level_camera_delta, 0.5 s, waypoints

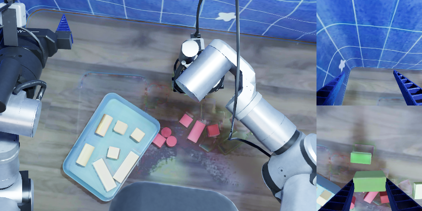R 100 1038 267, -2 98 19, 100 0 7, 60. L -260 803 366, 4 47 88, 100 1 -5, 103. Camera 1135, 0 98 20, 100 0 0

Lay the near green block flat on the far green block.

R474486521498514500486 L499500500500500500501
